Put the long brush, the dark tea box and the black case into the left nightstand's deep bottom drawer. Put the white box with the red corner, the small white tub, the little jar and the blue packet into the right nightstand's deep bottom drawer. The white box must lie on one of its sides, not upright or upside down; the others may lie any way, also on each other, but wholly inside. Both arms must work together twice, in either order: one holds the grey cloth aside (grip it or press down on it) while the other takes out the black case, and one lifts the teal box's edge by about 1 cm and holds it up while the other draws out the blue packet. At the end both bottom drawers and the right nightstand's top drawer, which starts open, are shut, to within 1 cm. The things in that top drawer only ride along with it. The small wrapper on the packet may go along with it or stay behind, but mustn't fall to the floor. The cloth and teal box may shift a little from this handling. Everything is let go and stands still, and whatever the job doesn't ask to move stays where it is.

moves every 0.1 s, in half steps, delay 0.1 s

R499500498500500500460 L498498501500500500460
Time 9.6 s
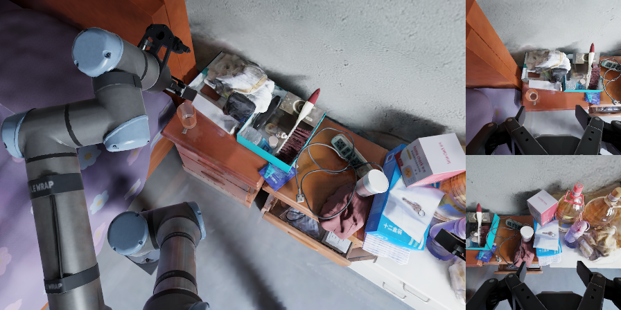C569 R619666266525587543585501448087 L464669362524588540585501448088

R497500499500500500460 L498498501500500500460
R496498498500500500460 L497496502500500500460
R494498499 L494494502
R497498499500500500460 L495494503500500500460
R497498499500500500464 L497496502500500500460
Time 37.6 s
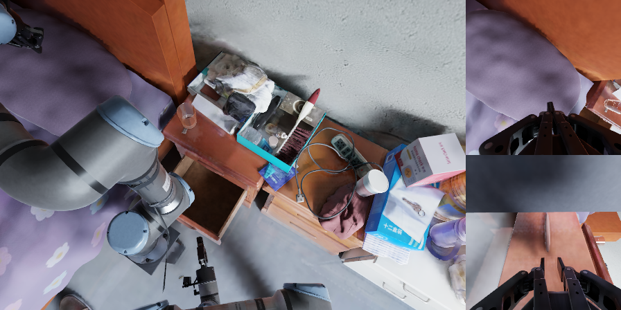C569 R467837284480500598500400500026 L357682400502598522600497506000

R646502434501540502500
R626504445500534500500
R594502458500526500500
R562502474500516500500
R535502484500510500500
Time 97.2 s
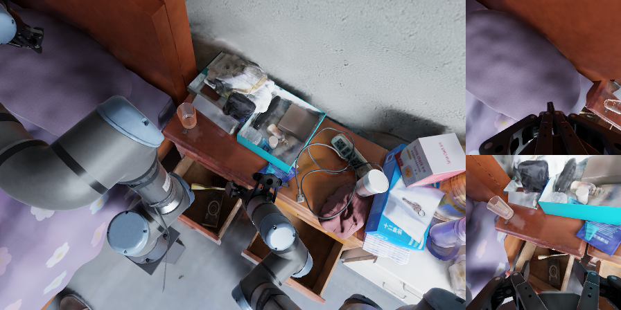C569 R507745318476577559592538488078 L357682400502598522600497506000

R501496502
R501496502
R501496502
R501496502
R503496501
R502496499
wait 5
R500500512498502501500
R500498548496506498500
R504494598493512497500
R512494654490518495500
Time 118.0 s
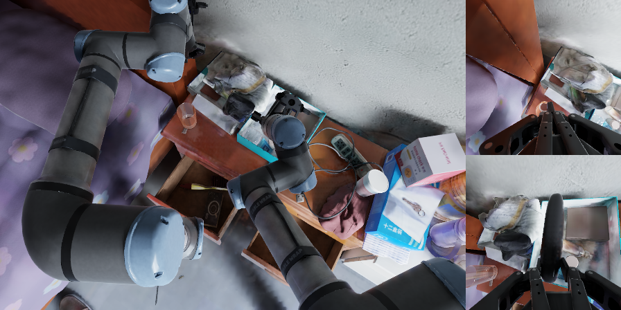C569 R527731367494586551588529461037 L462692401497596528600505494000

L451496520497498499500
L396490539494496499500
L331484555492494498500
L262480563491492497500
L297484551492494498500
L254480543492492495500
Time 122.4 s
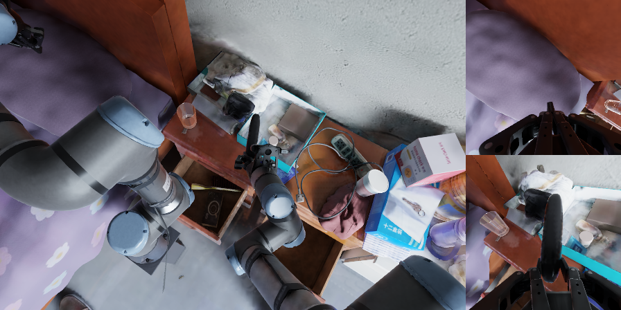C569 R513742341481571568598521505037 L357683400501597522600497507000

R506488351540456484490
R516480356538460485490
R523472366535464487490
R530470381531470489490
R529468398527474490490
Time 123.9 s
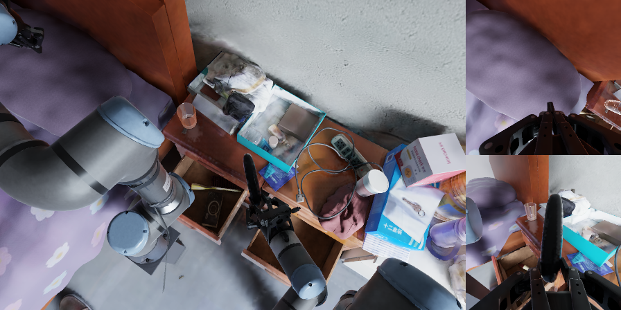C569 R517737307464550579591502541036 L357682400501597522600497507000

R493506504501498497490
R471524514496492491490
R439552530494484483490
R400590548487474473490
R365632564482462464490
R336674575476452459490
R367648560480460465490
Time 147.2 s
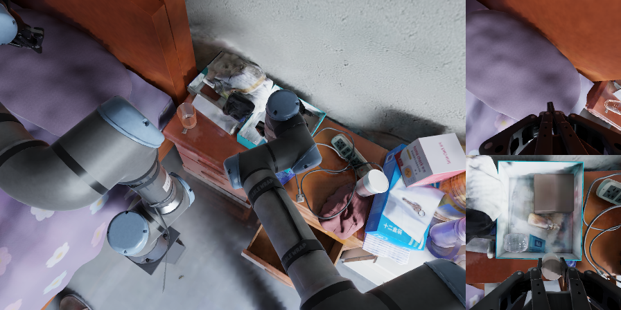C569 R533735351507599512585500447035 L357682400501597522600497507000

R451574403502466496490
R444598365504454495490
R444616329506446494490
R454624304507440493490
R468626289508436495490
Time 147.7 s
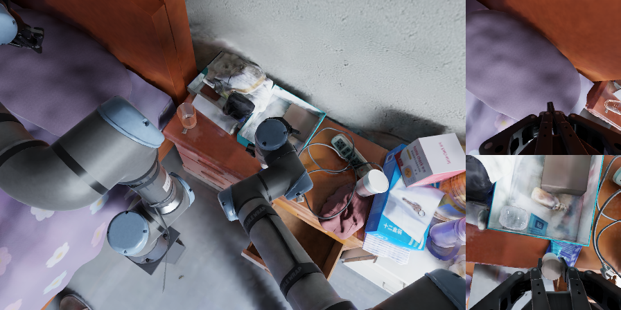C569 R526746336507599515593499463035 L357682400501597522600497507000

R486620287508438495490
R502606301508442495490
R515588328507450496490
R518564369505462497490
R516542414503474498490
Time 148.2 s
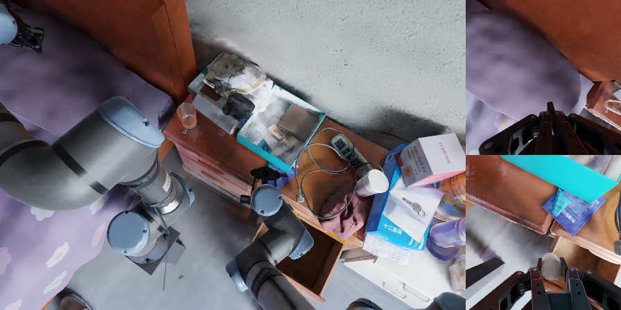C569 R524763306504598521600498493035 L357682400501597522600497507000

R511524450502486499490
R507514474502492499490
R504508488
R503504493
R502502496
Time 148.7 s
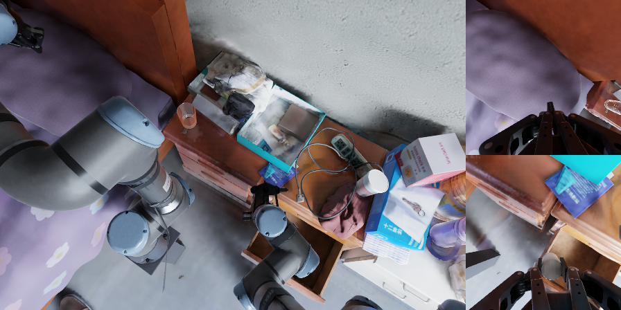C569 R525767298503597522600497501035 L357682400501597522600497507000

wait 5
R500508500
R499524503499494498490
R500548504497488499490
R503580505496482498490
R508608505494474499490
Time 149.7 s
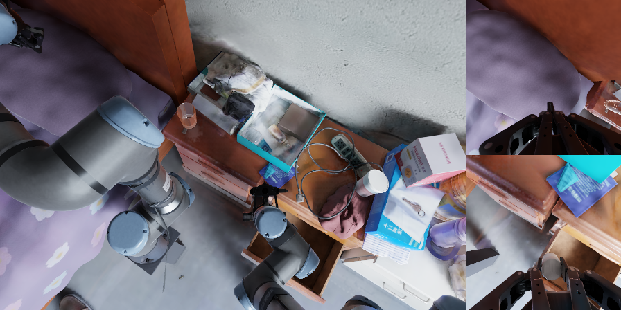C569 R525770298503597523600496504035 L357682400501597522600497507000

R513634499494468499490
R521654491496464500490
R530666480496460500490
R541670468496456500490
R550668456496454500490
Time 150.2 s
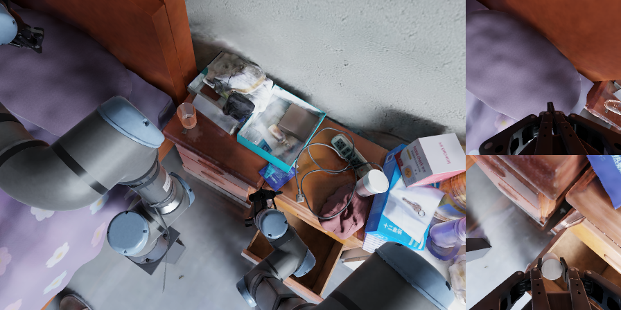C569 R527789298500598521598496520035 L357682400501597522600497507000

R555658445496454500490
R558644439496456500490
R557626434497460502490
R552604437498466501490
R544582443498472501490
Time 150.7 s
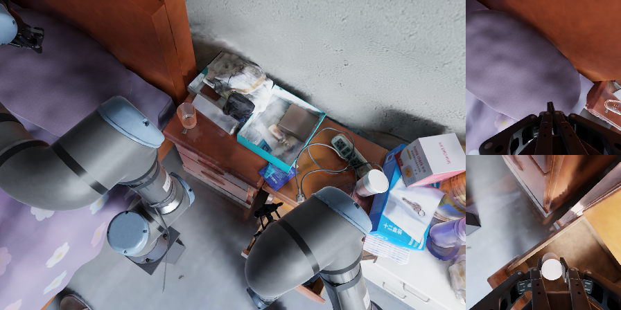C569 R535812290495598518590497543035 L357682400501597522600497507000

R533558455498478501490
R523536469498486501490
R514522481498492501490
R508512490
R504506495
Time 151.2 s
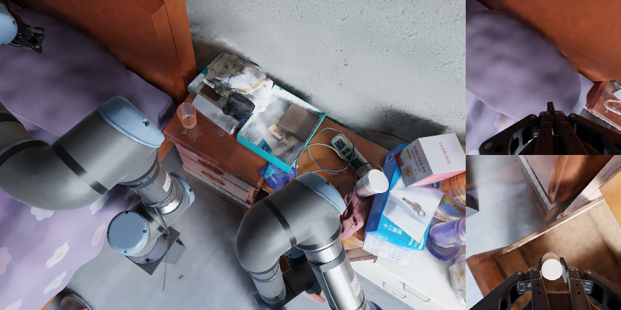C569 R540821284493598517585497552035 L357682400501597522600497507000

R502504496
R501502497
R501502497
R501502497
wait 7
R499514506500496500490
R498548518499486498490
R497598535496472498490
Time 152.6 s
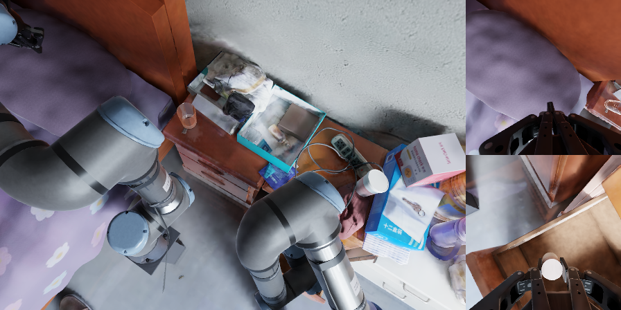C569 R540822284492598516585498553035 L357682400501597522600497507000

R500646548493458497490
R505680552492450498490
R510688546492448498490
R512660533493456500490
R511612521496468500490
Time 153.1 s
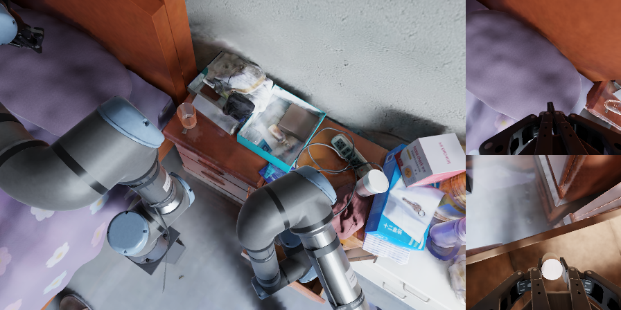C569 R540842290490599512572499569035 L357682400501597522600497507000

R508568512497480499490
R504536507500490500490
R502518503
R501508502
hold
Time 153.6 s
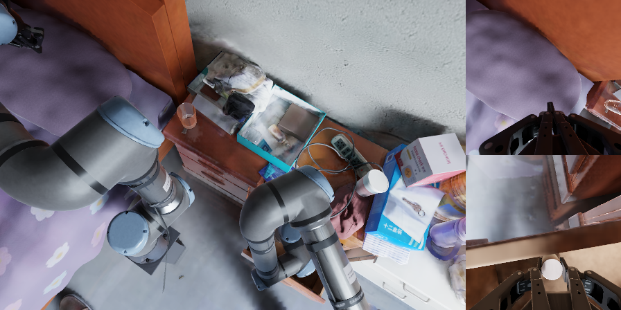C569 R542853292489599509565500576035 L357682400501597522600497507000

hold
hold
hold
R498500501500500500540
R498498501500500500540
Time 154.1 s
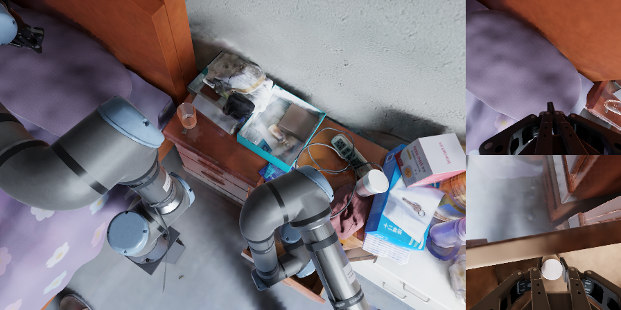C569 R542854292489599509565500576035 L357682400501597522600497507000

R500498500499500498540
R500498500499500498540
R500486500499500498540
R498476501500500500534
R500446500500500500519
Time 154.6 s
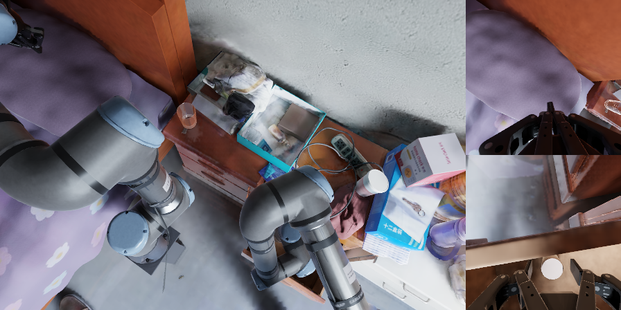C569 R542853292490599509565500576072 L357682400501597522600497507000

R502420499500500500513
R495402496502494489511
R490392495507490478500
R483378492513482465500
R479368490518478458500
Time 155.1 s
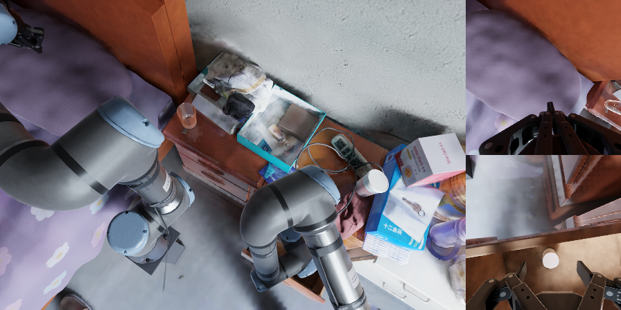C569 R541842292493599510563497578088 L357682400501597522600497507000

R478358488524474453500
R480350487529472453500
R483346492533472455500
R483344496537470457500
R484344508539468461500
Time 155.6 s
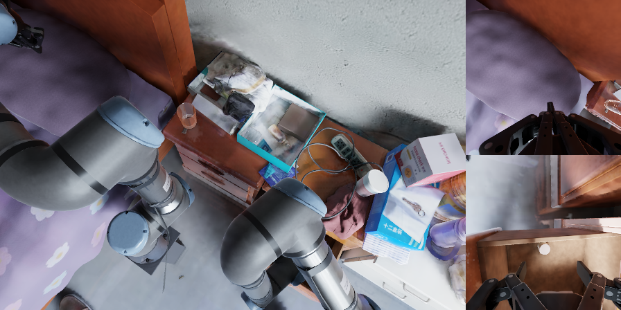C569 R538821290514596522549474583088 L357682400501597522600497507000

R483346521541464464500
R479346537542462466500
R476348551541460468500
R474348570540458469500
R472346582539458468500
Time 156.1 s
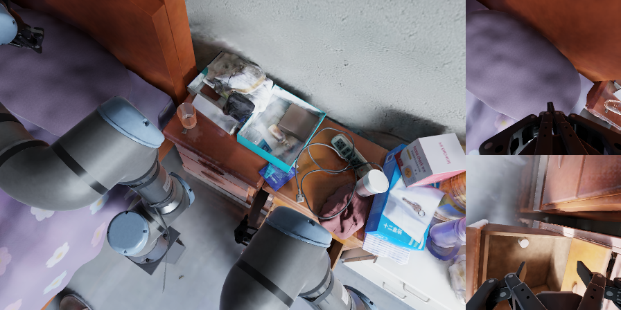C569 R535798294525586545526449582088 L357682400501597522600497507000

R474346596536460467500
R478346605533460467500
R483382585524470475500
R493382588520474473500
R500380593519478471500
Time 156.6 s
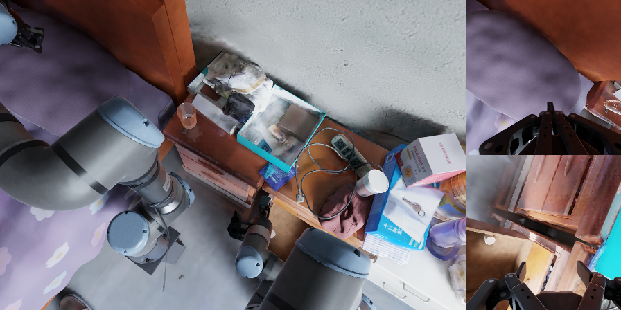C569 R531777308526572564500433574088 L357682400501597522600497507000

R509366599520478465500
R518354605521480463500
R516382580516484470500
R526378576515488469500
R532372575514488467500
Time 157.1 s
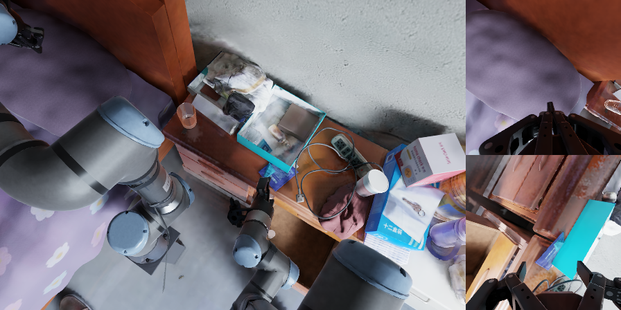C569 R532758322529560574481428566088 L357682400501597522600497507000

R542356575514490462500
R550342577514492460500
R540376558511494469500
R546370553510496467500
R553366549510498465500
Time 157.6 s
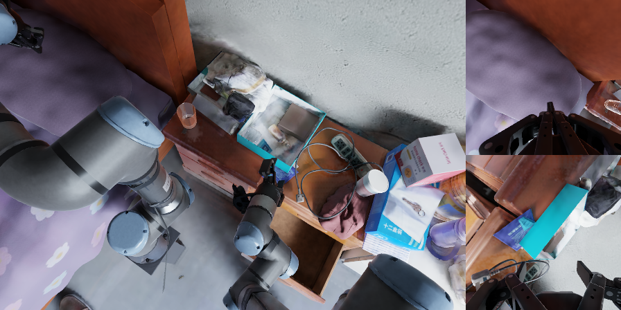C569 R538739332535549580464429560088 L357682400501597522600497507000

R543394537508500471500
R533422526506500480500
R520454513504500488500
R512474507501500494500
R507486503
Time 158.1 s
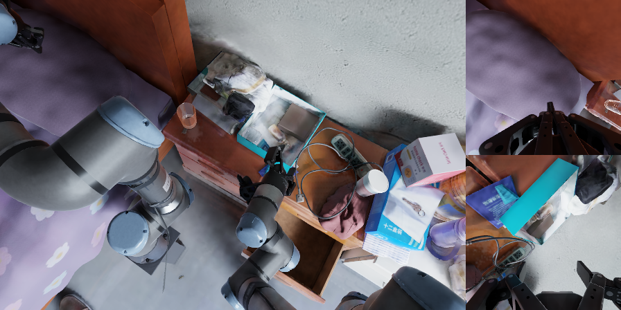C569 R543725338540542581455432557088 L357682400501597522600497507000

R503490501
R501494502
R500496500
hold
hold
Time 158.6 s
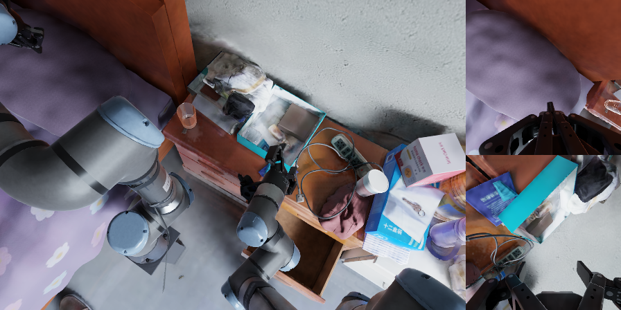C569 R544724338541541581454432557088 L357682400501597522600497507000

R506498501
R518498502501500497500
R537498505497500492500
R559500507497500488500
R586502508492500481500
R611502509490502478500
R633500507489502472500
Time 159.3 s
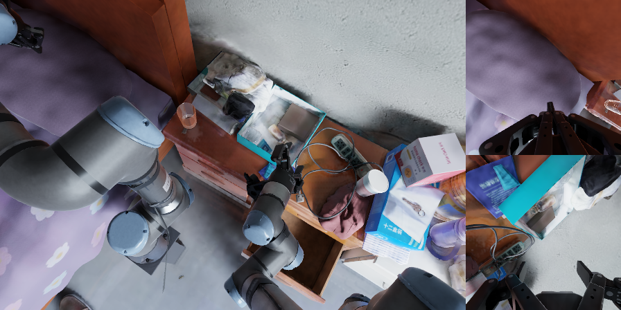C569 R550723339543540581451435558088 L357682400501597522600497507000

R654500503487502468500
R671498496484502465500
R685496487484502460500
R696494478482502457500
R701492468481502455500
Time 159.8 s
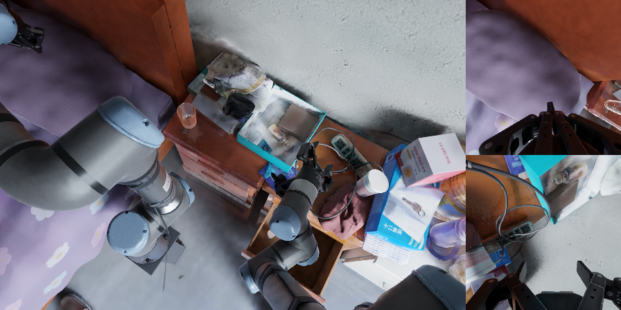C569 R573723339550538578442448563088 L357682400501597522600497507000

R703490457480504454500
R701486446480504454500
R696486438480506454500
R686484430480506454500
R673484426481508455500
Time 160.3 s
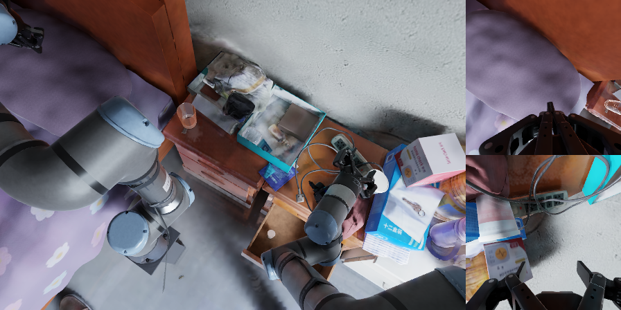C569 R604721333560532573433470568088 L357682400501597522600497507000

R656484425481508460500
R639484427483508463500
R616486432484506468500
R592488443487506473500
R565492458490504480500
